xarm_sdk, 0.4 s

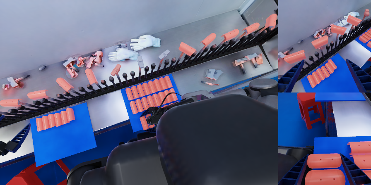R 136 31 34, -6 76 -65, 100 8 0, 74. L 244 510 315, 71 -40 -57, -50 -87 -1, 102. Camera 124 66 843, 23 -6 -97, -23 -97 0
right.set_servo_cartesian([136.4, 31.0, 33.8, -179.8, -49.7, 94.2])
right.set_gripper_position(614)
left.set_servo_cartesian([244.0, 510.4, 315.2, -178.7, -54.9, -31.0])
left.set_gripper_position(850)

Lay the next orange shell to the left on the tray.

right.set_servo_cartesian([136.4, 32.6, 34.2, -179.7, -49.9, 94.0])
right.set_gripper_position(588)
